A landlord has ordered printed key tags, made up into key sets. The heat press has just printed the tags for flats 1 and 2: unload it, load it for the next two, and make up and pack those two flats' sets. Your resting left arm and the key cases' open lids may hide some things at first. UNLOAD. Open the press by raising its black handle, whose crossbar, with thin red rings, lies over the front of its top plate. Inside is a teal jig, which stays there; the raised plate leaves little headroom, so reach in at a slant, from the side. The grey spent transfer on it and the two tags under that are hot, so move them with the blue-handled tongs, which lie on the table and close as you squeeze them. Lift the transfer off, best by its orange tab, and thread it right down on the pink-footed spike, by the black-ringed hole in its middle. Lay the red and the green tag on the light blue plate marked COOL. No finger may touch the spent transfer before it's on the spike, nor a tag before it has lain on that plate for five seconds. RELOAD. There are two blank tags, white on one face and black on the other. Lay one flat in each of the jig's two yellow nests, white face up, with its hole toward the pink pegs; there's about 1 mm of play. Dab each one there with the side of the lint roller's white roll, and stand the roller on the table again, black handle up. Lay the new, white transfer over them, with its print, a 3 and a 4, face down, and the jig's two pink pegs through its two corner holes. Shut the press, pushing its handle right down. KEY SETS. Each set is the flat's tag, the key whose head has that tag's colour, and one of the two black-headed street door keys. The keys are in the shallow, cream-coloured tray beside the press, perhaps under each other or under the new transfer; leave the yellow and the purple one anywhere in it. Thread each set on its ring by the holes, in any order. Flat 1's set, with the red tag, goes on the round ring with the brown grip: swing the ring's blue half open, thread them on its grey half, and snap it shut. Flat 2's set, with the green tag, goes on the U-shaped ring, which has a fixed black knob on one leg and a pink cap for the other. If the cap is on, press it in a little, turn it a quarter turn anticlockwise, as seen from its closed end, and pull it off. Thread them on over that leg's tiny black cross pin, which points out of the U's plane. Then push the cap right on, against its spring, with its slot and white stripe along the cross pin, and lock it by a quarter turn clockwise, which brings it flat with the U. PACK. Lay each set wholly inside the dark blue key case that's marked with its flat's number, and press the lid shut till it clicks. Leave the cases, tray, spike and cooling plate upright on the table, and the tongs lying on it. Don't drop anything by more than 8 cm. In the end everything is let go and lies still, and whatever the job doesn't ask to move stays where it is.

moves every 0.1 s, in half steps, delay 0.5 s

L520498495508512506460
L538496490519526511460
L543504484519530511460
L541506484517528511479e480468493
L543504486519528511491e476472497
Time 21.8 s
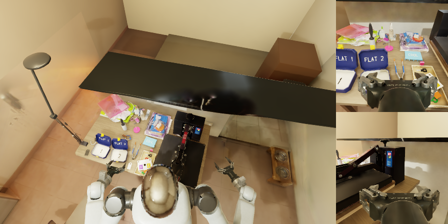C556 R604817357460526588591501541103e592775215 L410818351522557579597498474102e411771202

L543504486519530511500
L541506484517530511500
L541504486519528513500
L543502486519528513500
L543500486519530511500
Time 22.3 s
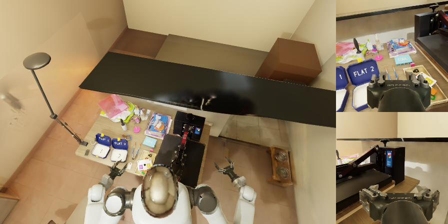C556 R604817357460526588591501541103e592775215 L420816349536545582588513454053e409765200

L542500488521530511500
L541502486519530513500
L543502486519530511500
L544498488521530511500
L542502488519528511500
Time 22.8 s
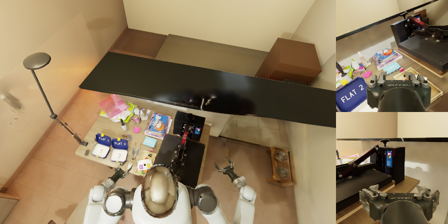C556 R604817357460526588591501541103e592775215 L432815345553536577570533436052e405763201

L542500488519528511500
L542500488521530513500
L542500488521530513500
L542498488521530511500
L541498486521530511500
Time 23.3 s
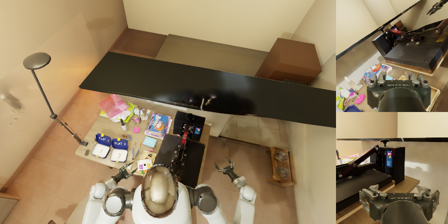C556 R604817357460526588591501541103e592775215 L444814342570529566546553428052e399767206

L541500486521530511500
L541500486521530511500
L540500488521530511500
L543504474517534511500e357396617
L543504476516534509500e405430608
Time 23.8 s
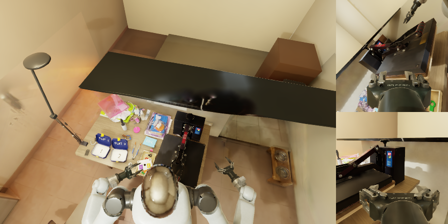C556 R604817357460526588591501541103e592775215 L455814339583526550519570431052e392770214

L539504480519532511500
L537502484521530511500
L539498484520532509500e460472592
L539498484520532509500e464474596
L537502486520530509500
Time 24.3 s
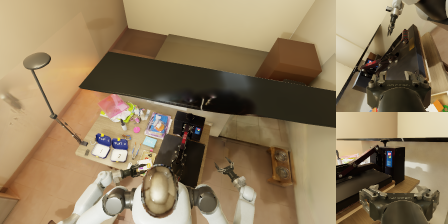C556 R604817357460526588591501541103e592775215 L466813335591527530494583445052e368757233

L540502488518530509500
L540502488520532509500e486494587
L537506486521532511500e490490589
L536508488521530511500
L534508490520528509500
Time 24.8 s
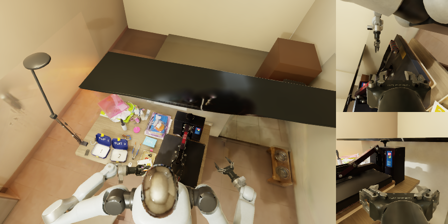C556 R604817357460526588591501541103e592775215 L475813332594532511474590464052e357751254

L532506491516524505500
L526506493512520503500
L512504497506510502500
L508506498504508504500
L510508498506510504500
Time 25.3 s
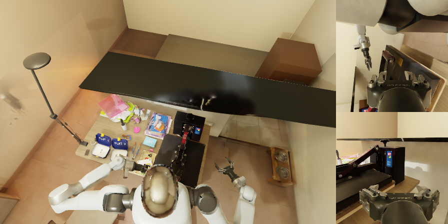C556 R604817357460526588591501541103e592775215 L486814329591541490458591494052e355752275

L514504499508510502500
L512506497506510502500
L512506497506510504500
L510506498506510504500
L508504498504508502500
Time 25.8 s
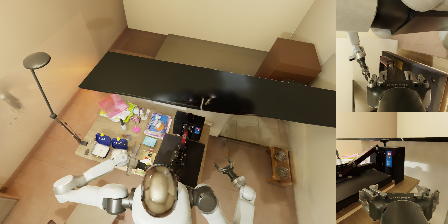C556 R604817357460526588591501541103e592775215 L491815327587545481456589508052e356752287

L504504500
hold
hold
hold
hold
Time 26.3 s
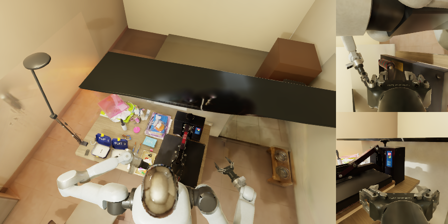C556 R604817357460526588591501541103e592775215 L494816326584548477455588517052e358752294

L518502493
L535502486
L545500478
L545502478
L545504480e516512533
L545504482e516510535
L543506484
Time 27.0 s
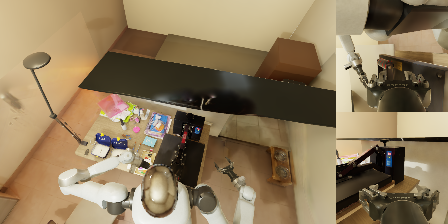C556 R604817357460526588591501541103e592775215 L496818326584549477454587518052e359753297

L543504482
L523482485494500494500
L505464488488498491500
L499432488477496485500e486470497
L499410486471496481500e484466495
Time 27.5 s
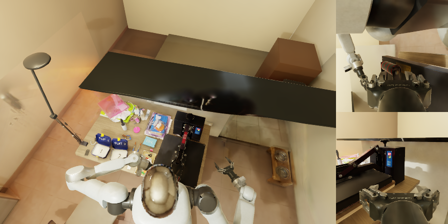C556 R604817357460526588591501541103e592775215 L506819323584549476454587517052e363757303

L500398490471496479500
L504394494471494477500
L506392498471492477500
L506392502469490477500
L506392508471490483500
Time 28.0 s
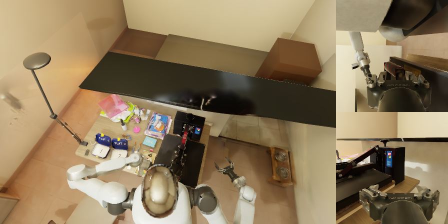C556 R604817357460526588591501541103e592775215 L511811320588540473460591505052e363757305

L509396512473490489500
L509398516476490497500
L511398520476490501500
L513396523478492503500
L515398527478492505500
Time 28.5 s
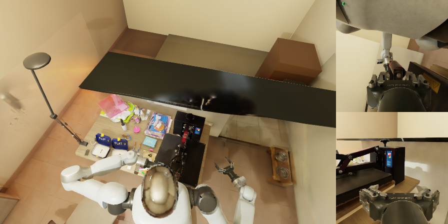C556 R604817357460526588591501541103e592775215 L510787321595517473476594476052e360751301

L500500500500500500500
L500500500500500500500
L500504504478496507500
L502488508
hold
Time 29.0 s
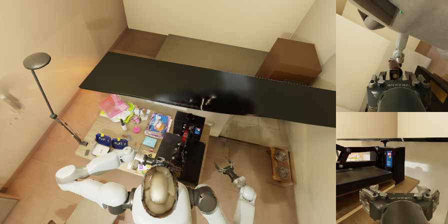C556 R604817357460526588591501541103e592775215 L511770326597513478478587456052e358745300

hold
L504478500502500498500
L506460502504500494500
L508440508498498496500
L512432509488496499500
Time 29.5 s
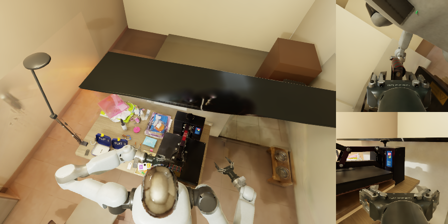C556 R604817357460526588591501541103e592775215 L511769327597514478477585452052e358743301

L513430513488496501500
L513434513486498503500
L511436522486496505500e509502522
L509438528488496505500e511504524
L509438532486496503500
L510442536486496503500
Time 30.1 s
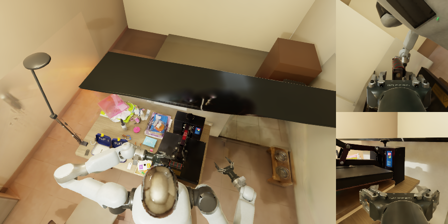C556 R604817357460526588591501541103e592775215 L512759330597514480478582447053e358741303

L510444538486498503500
L510444540486500503500
L512444544486500503500
L512446548486498503500
L512448550484498503500
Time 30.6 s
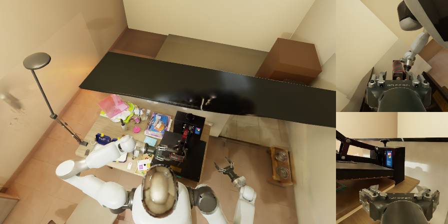C556 R604817357460526588591501541103e592775215 L515745336597516481476572435053e361740309

L512450552484498503500e532502547
L512452553484498503500e534502547
L512452555484498503500
L513456557484498505500
L513456559484496503500
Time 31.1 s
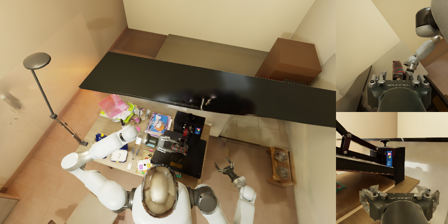C556 R604817357460526588591501541103e592775215 L518732345596517478472561426053e367738320

L513460559484496503500
L513462559484498505500
L515464561484498505500e544494540
L515466563484496503500e546498538
L515468563484496503500
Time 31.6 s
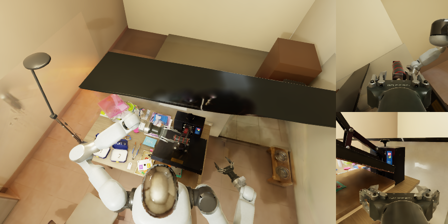C556 R604817357460526588591501541103e592775215 L521721356595518475469547417053e375736332

L515470563482498505500
L515474563482498505500
L513478557486496503500
L508488540492496500500
L505492532492498502500
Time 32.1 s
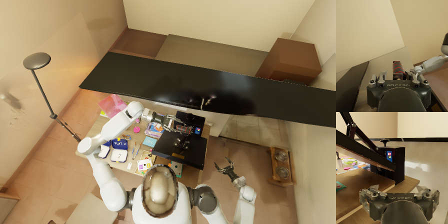C556 R604817357460526588591501541103e592775215 L526713368594518472468533411052e386733342

L505492532490500502500
L506492534492498502500
L503496522
L503496518496498500500
L503498518
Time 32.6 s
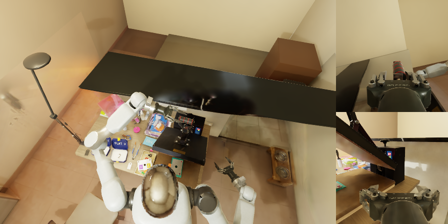C556 R604817357460526588591501541103e592775215 L529707379594517471468523408052e394729348

L503498518496498502500
L503498516
L503498516496500502500
L503496516494500500500
L501498514
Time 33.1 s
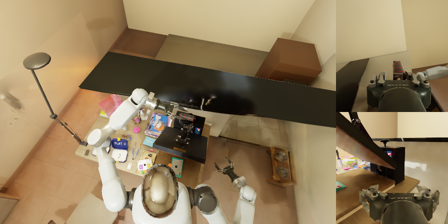C556 R604817357460526588591501541103e592775215 L530705384594517470467517407052e399726351

L498500508
L498502504
hold
hold
L476504503502500500500
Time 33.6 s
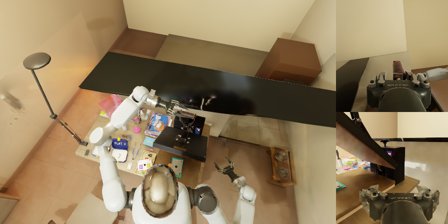C556 R604817357460526588591501541103e592775215 L531704388594517469467513407052e402725352

L452506504504500500500
L435504513
L435500515
L435508519500496500500
L435514521500492500500
L446536508498488502510
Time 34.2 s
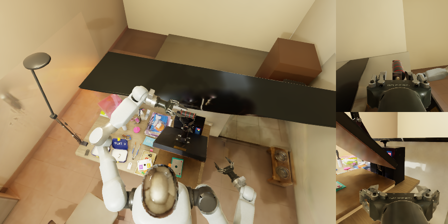C556 R604817357460526588591501541103e592775215 L528705388594517469467514407052e401725352

L460552496496484504510
L465562488494484506507
L467560483496484506500
L467560483496484504500
L467560483494484504500
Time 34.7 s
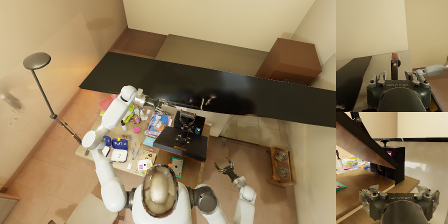C556 R604817357460526588591501541103e592775215 L512708393595517474471514405053e391727346

L467560485494484504500
L467560485496484504500
L467560485496482504500
L469560483496482504500
L469560483494484504500
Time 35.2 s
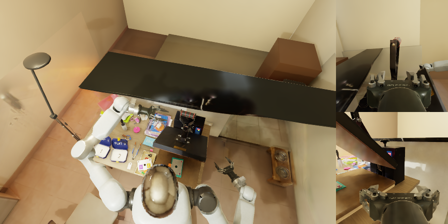C556 R604817357460526588591501541103e592775215 L503721393597520488486510401061e377733335

L467560485494484504500e469518443
L467560487496482506500e471516441
L467560485496482506500
L469558485496484504500
L467558487494484504500
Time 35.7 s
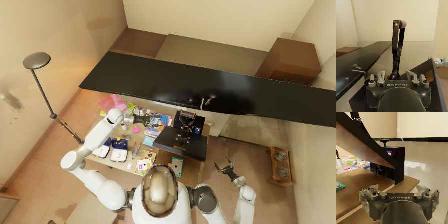C556 R604817357460526588591501541103e592775215 L493738391597524506505504400061e365738318

L467562485494482504500
L469560485496482504500
L471562483494482504500
L469558485494482504500
L469560485494482504500
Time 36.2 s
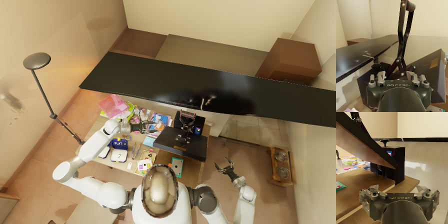C556 R604817357460526588591501541103e592775215 L483754390593529521522501402061e358740303

L469560485494482504500
L469560485494484504500
L469558485494484504500
L469560487496482504500
L469562485496482504500
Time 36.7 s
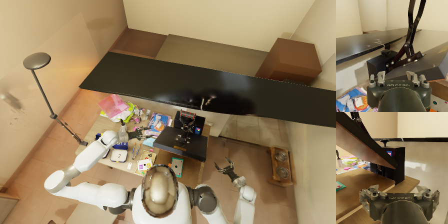C556 R604817357460526588591501541103e592775215 L474770389586534537540498408061e354737289

L469562485494482504500
L469560487494482504500
L469560485494482504500
L469560485494482504500
L469560487496482504500
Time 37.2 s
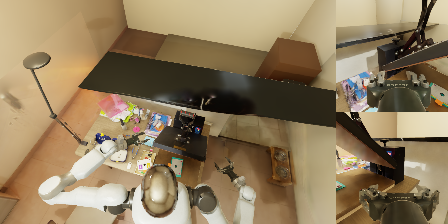C556 R604817357460526588591501541103e592775215 L465785387577539550555496417061e352733280

L469560487496482504500
L467560485494480504500
L467560485494480504500
L469560485494482504500
L471560487494482504500
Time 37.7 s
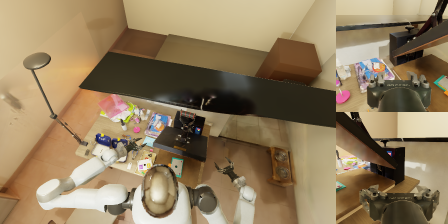C556 R604817357460526588591501541103e592775215 L456801385566544561570495428061e352730276

L471558489496482502500
L469560489496482502500
L465564490494482504500
L467562489494482504500
L467560489496482504500
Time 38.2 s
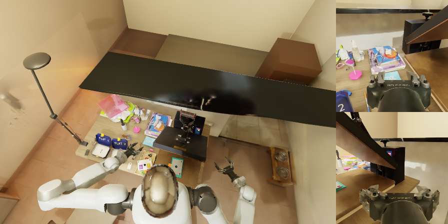C556 R604817357460526588591501541103e592775215 L446817383551550570582496443061e352730276

L469560489496482504500e504538504
L482536493496488504500e502528496
L484530497498490502500
L480532497498488502500
L480540491496488502500
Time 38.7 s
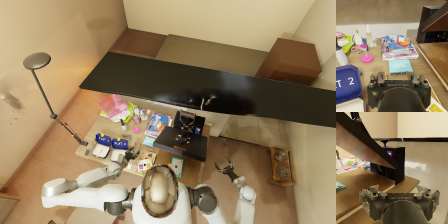C556 R604817357460526588591501541103e592775215 L438831381538553576590497457061e352734280

L490520496498494502500
L492518496498496502500
L490518498500494500500
L492518496500494500500
L492516496498496502500
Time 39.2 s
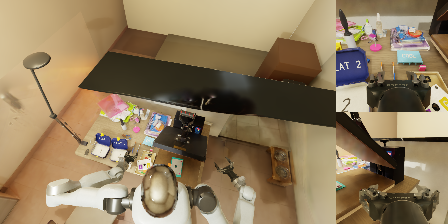C556 R604817357460526588591501541103e592775215 L431843379525557578595499470061e353742281

L494512498498496500500
L494512498
L496512498500496500500
L494512498500496502500
L498508496
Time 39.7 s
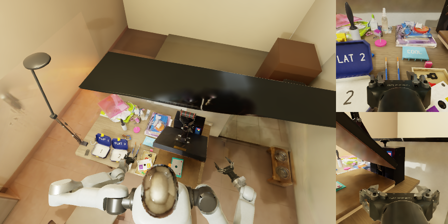C556 R604817357460526588591501541103e592775215 L429848379521558579597499475061e354744282

L498504498
hold
hold
hold
hold
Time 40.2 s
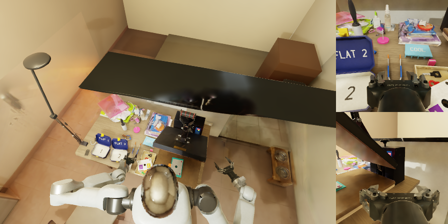C556 R604817357460526588591501541103e592775215 L427851378517559579598500478061e354747282

L505512516
L507524532
L506526540
L502522536500498500500
L501518528
L501514522
L499512518
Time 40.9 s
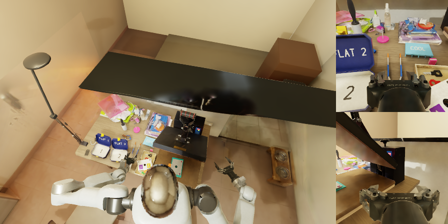C556 R604817357460526588591501541103e592775215 L428853380518559579598500478061e355749283

L499510516
L499508514
L500504510
L500506510
L502508510
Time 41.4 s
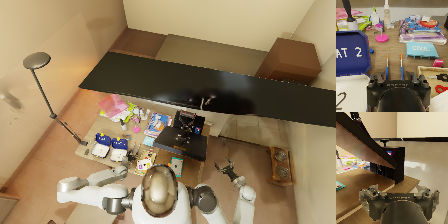C556 R604817357460526588591501541103e592775215 L429858387517559579598500479061e357756287

L501508512
L498504508500498500483
L498500504500498500483
L500498502500500500488
hold
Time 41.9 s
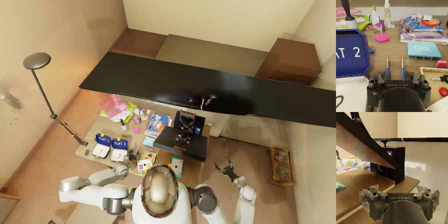C556 R604817357460526588591501541103e592775215 L429861389517559579598500479061e358758288

hold
hold
hold
hold
hold
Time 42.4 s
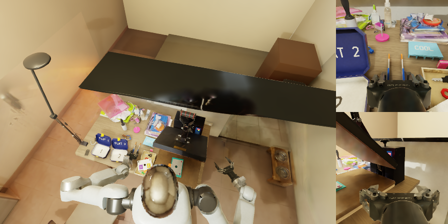C556 R604817357460526588591501541103e592775215 L429862390517559579598500479046e359758288

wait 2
L500470500
L502438500
L526428491502514500500
L549436476504526500500
L553452468504528502500
L557462465502530502500
L559466467502532502500
L553464470502532502500
L555466468502532504500
